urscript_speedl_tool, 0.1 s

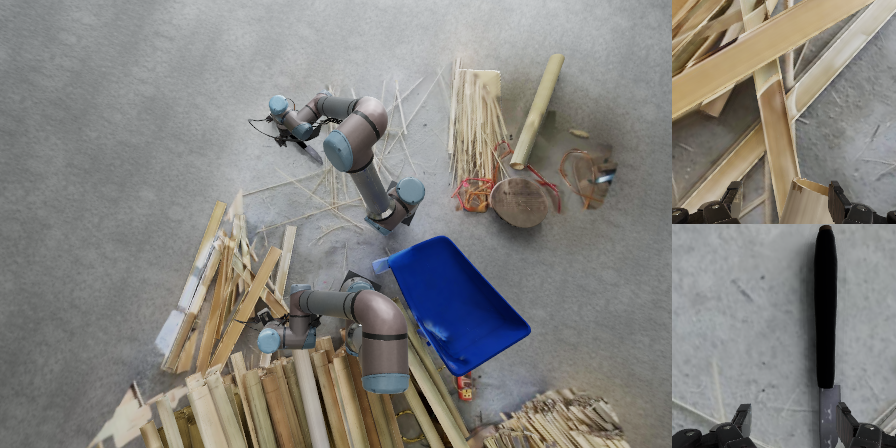R -219 1475 661, 3 100 -4, 72 1 70, 71. L -244 1420 -180, -7 99 8, 85 2 52, 71. Camera 1648, 0 99 17, 100 0 0

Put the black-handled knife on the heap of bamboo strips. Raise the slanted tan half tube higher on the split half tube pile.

speedl(in_tool([0.076, 0.074, 0.021, -0.02, 0.06, -0.06]), a=5) # right
rq_move(66) # right
speedl(in_tool([0.122, -0.019, 0.103, 0.03, 0.12, -0.35]), a=5) # left
rq_move(53) # left
